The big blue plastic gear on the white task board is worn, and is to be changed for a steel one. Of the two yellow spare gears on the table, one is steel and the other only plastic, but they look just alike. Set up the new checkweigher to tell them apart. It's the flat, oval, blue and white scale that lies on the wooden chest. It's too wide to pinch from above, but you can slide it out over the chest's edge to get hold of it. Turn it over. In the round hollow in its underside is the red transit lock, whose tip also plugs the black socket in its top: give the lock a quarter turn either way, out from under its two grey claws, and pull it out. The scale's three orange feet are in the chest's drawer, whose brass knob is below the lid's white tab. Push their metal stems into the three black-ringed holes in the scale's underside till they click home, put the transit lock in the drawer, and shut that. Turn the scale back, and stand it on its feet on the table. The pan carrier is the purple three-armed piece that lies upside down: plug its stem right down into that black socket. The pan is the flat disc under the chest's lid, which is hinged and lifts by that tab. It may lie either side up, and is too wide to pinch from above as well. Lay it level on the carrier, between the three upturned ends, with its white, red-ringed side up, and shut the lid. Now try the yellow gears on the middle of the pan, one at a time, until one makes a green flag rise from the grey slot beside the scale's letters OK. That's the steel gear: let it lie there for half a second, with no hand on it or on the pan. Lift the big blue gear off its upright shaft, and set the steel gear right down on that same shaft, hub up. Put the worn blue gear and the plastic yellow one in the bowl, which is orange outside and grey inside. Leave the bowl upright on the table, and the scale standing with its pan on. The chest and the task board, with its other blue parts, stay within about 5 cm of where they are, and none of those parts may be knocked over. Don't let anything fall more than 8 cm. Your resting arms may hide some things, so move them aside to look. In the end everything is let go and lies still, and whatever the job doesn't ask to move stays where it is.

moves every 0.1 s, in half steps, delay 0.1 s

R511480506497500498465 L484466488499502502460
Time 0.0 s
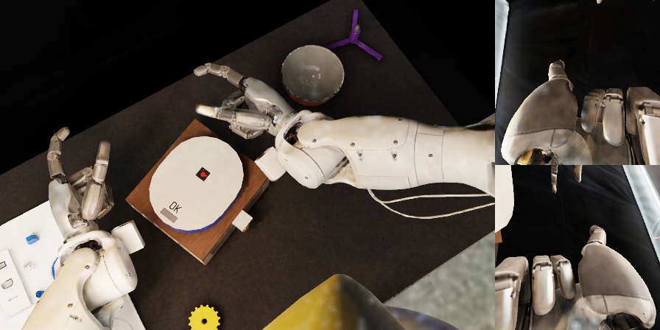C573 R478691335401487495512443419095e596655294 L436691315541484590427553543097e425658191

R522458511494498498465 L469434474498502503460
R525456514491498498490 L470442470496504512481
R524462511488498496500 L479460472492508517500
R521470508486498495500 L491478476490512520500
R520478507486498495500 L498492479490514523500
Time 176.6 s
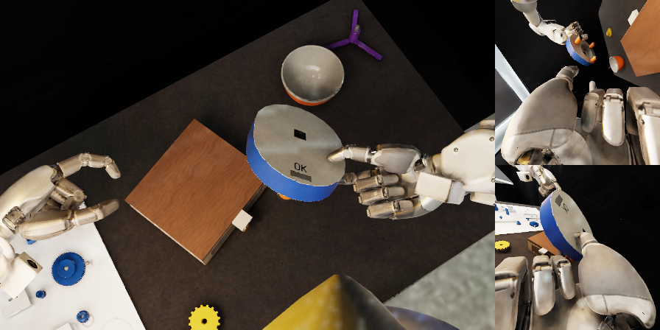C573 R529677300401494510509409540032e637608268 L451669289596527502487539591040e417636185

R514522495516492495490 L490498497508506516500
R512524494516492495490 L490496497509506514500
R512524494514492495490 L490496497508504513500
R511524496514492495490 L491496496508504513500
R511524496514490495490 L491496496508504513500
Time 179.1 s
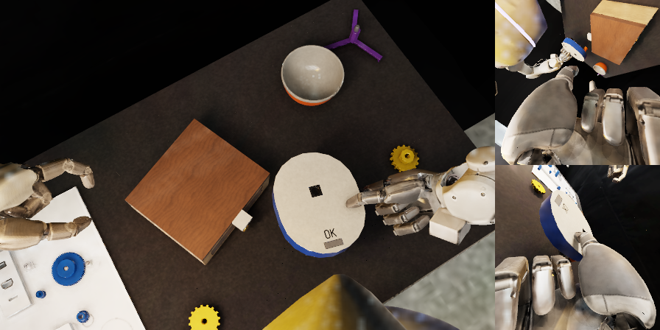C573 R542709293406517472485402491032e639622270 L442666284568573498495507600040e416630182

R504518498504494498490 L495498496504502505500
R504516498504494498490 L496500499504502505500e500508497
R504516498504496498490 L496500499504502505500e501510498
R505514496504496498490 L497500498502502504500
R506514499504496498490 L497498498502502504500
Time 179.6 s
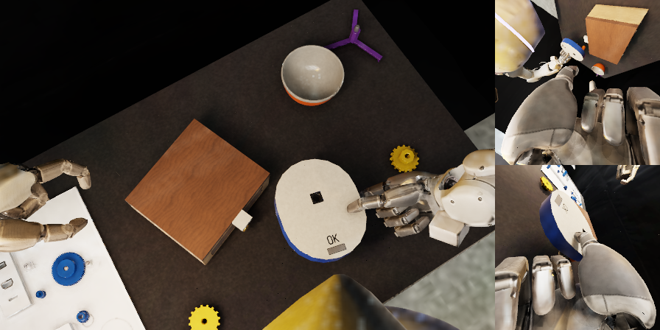C573 R544714292408520467484402486032e639626270 L441665284564577499497504600040e416631181

R503512500504496498490
R502510497 L497500498502502504500
R504510498503498500490
R503510500503496500490 L497500500503500502500
R501508498
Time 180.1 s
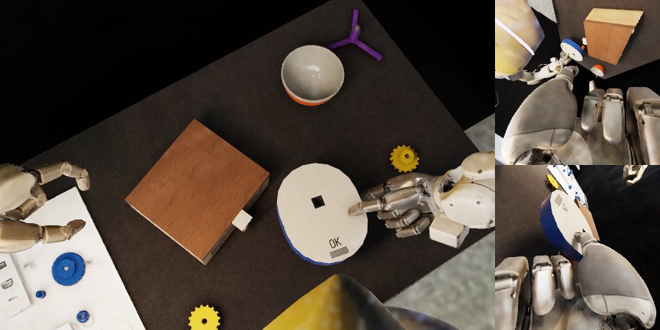C573 R545717291409522465483403483032e639628269 L441665284561579499499503600040e415630181

R501506498503498500490 L497500500502500501500
R503506500 L497500500502502501500
R502506501503498500490 L498498499503502502500
R503506500 L498498499
R501506498503498500490 L496500499
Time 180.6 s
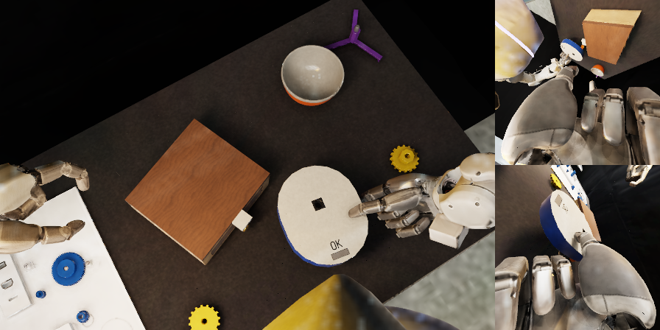C573 R545719291410524464482403481032e640630269 L441665283560580499500501600040e415630180

R501508498 L497500500500500503500
R503508500503498500490 L497500500
R503506500 L497500500502500501500
R503506500501498498490 L498500499503500502500
R501506498
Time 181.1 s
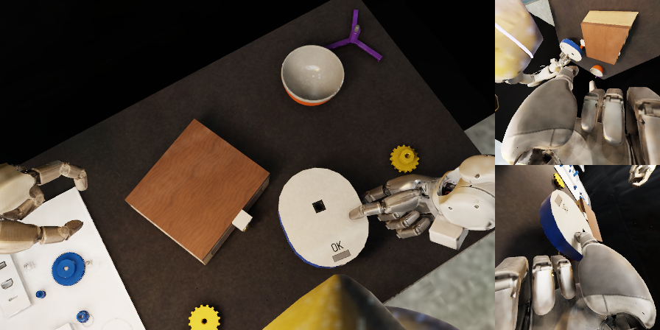C573 R546720291411525463482404479032e640631269 L440665283558581500500501600040e415630180

hold
hold
hold
hold
hold
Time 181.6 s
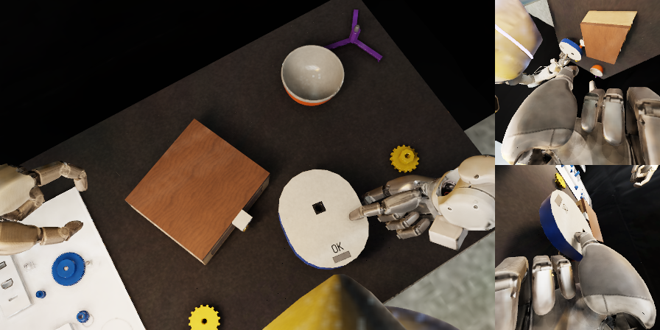C573 R546721290411525462482404479032e640632269 L440665283558582500500500600040e415630180

R500512500500498503490
R500524500
R498518499499500504490
R498518499
R500522497498500503490
R500518497
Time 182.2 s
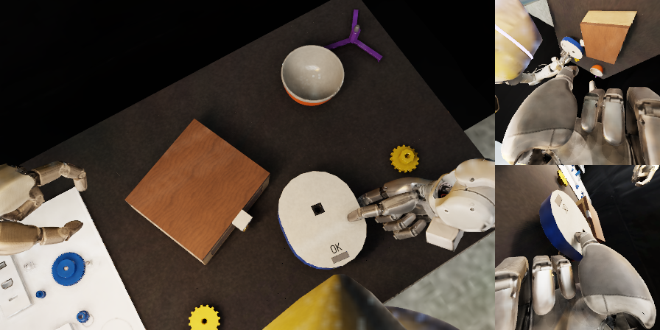C573 R546726291410523462484404479032e640638268 L440665283558582500500500600040e415630180

R498514499
R498504499500500500514
R498496499500500500514
R500498500500500500512
hold
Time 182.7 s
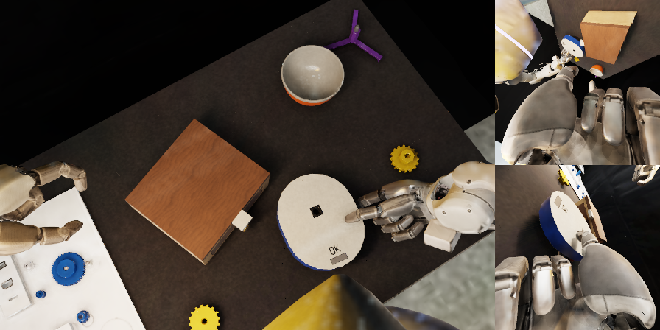C573 R546728290410522462485403480040e640640267 L440665283558582500500500600040e415630180

hold
hold
R512500501
R525500504
R529500505
R528500503
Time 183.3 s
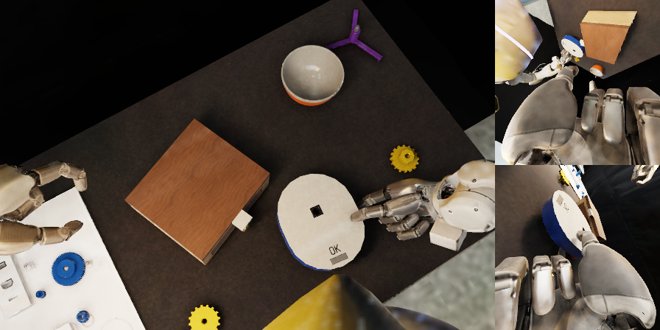C573 R549728291410522462485403479041e640637268 L440665283558582500500500600040e415630180

R526500502
R531480509500494500500
R538460516500490500500
R522430527500484500500
R506406532501478498500
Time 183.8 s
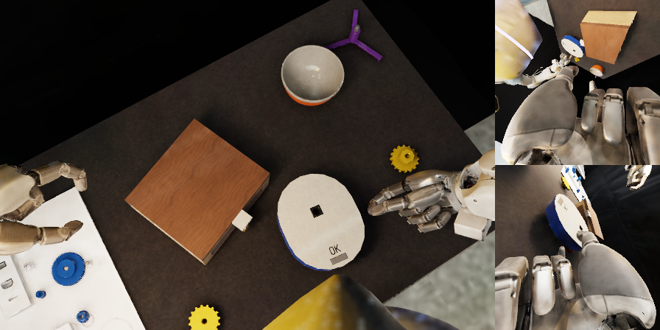C573 R557721294413522457486403479041e639627269 L440665283558582500500500600040e415630180

R498398536501478498500
R496400535500480500500
R497442520500490500500
R499486504
hold
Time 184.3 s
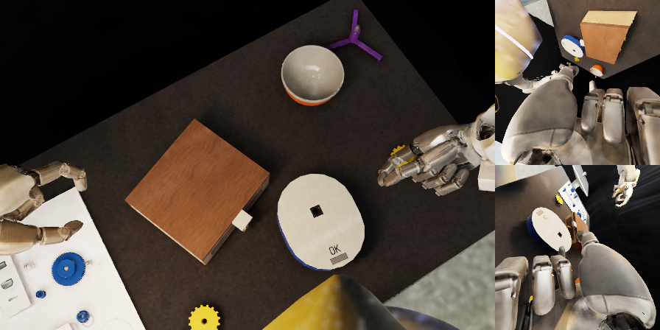C573 R556701301420522444489403477041e637614270 L440665283558582500500500600040e415630180

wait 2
R500500503e501502498
R503500510503500500500e504506495
R508502519508502499500e508508493
R512502527511502498500e510510490
R513500532511502498500e511516488
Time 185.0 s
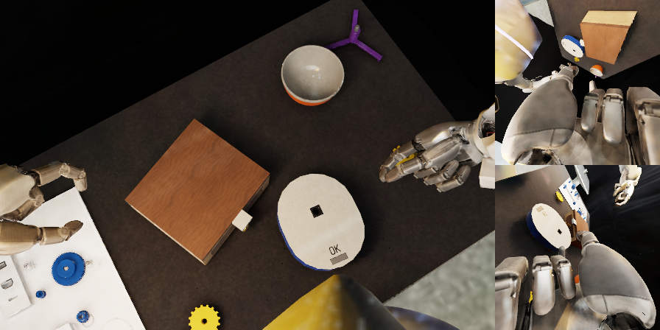C573 R558701304420525446488404473041e638616269 L440665283558582500500500600040e415630180

R514500538514502498500e512520487
R513500542517504498500e511524488
R511502546517504498500e510528490
R505502549518502496500e505532496
R501502551518500496500e503532500
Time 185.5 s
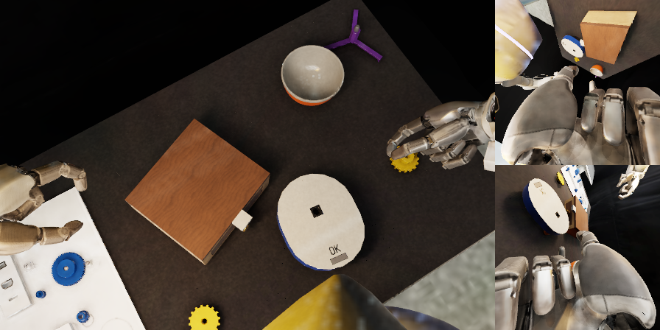C573 R561702315419534452485409460041e641622267 L440665283558582500500500600040e415630180

R497500553518500496500e499532504
R495498554519498494500e497530508
R492494554519498494500e494526511
R487492553519498494500e492522514
R487490553520498493500e488520516
